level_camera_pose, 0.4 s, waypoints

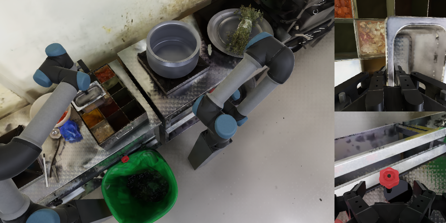R 273 1370 637, -53 83 14, -80 -44 -40, 85. L -456 997 542, 14 97 -19, 60 -23 -77, 8. Camera 1214, 0 92 39, 100 0 0
R568842409447583514420456460085 L386749386514597481560477423008

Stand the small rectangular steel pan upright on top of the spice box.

R568842409447583515420456460085 L387749386514597481560477423000
